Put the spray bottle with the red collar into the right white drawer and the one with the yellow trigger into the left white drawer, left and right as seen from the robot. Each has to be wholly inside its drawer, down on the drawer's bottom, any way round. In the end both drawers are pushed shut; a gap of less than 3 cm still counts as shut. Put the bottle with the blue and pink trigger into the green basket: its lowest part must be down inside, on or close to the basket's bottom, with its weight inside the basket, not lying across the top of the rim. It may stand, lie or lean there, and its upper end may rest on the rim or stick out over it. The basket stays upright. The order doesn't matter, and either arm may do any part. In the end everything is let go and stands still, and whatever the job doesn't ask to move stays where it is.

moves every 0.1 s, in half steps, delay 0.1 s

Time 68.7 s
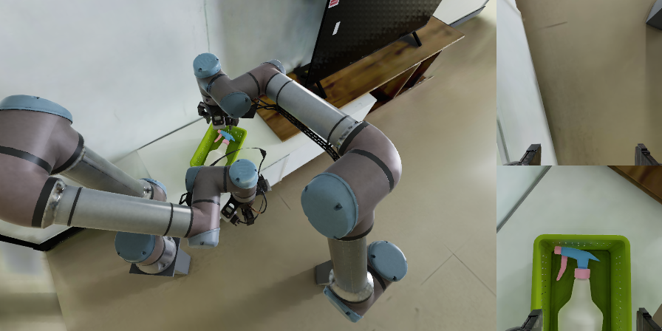C561 R473694397504599509594499467088 L496723322499600500533500406088

R500490497
R500492497
R500494497
R500494497
R500494497
R500494497
R500496497
R500496497
hold
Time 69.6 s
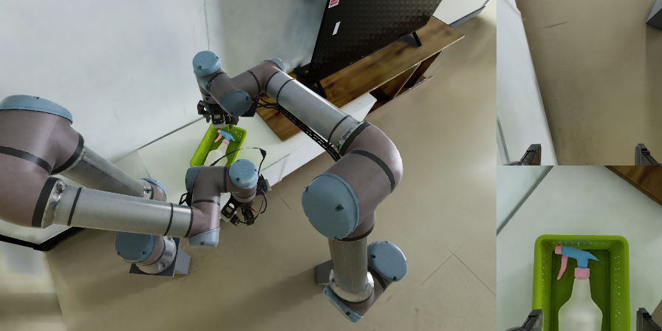C561 R473692397504599509594500467088 L496723322499600500533500406088

hold
hold
hold
hold
hold
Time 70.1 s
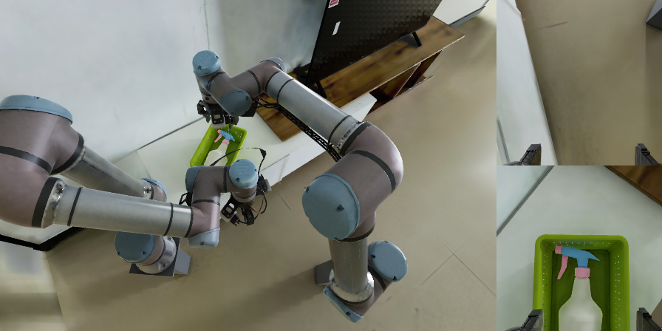C561 R473692397504599510594500467088 L496723322499600500533500406088

hold
hold
hold
hold
hold
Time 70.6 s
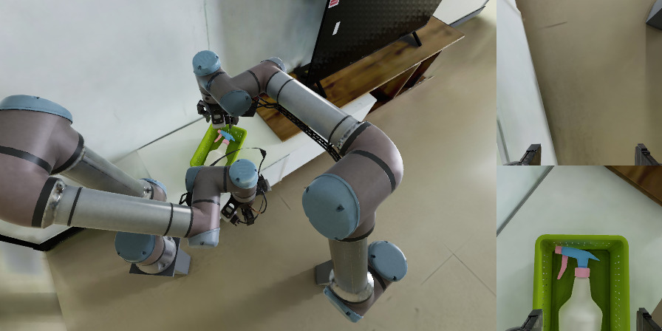C561 R473692397504599510594500467088 L496723322499600500533500406088

hold
hold
hold
hold
hold
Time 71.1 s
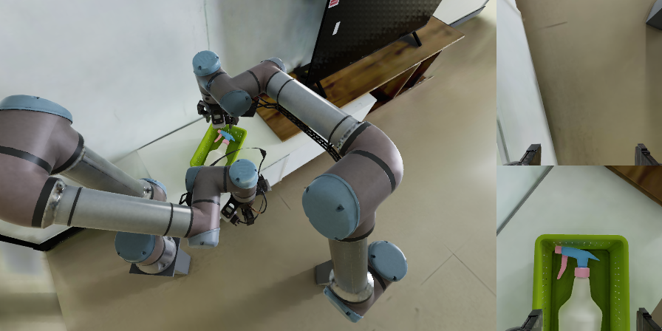C561 R473692397504599509594500467088 L496723322499600500533500406088

done
